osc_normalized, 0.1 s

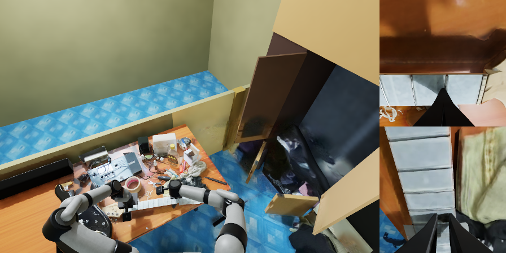R 417 22 43, -4 1 -100, 100 7 -4, 13. L 367 277 47, 1 0 -100, -14 99 0, 0. Camera -72 -32 1179, 68 -3 -73, -3 -100 1

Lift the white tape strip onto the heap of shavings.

[0.002, 0.003, 0.038, 0.000, 0.000, 0.000, 0.82, 0.000, 0.000, 0.000, 0.000, 0.000, 0.000, 1.00]
